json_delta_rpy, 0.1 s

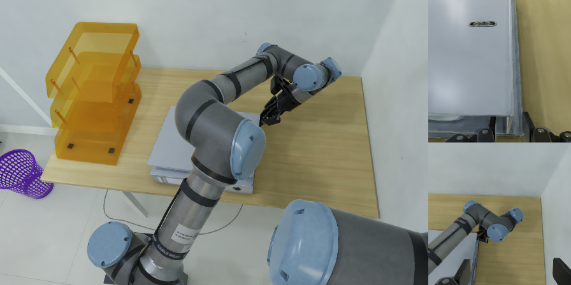R 370 -224 708, 45 2 -89, 2 -100 -2, 88. L 517 -64 48, -19 69 -70, 96 0 -27, 31. Camera -137 -51 979, 50 14 -85, 11 -99 -9

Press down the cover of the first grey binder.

{"left": {"position": {"x": 0.5, "y": -5.9, "z": 14.0}, "rotation": {"roll": -2.0, "pitch": -0.7, "yaw": 0.3}}}
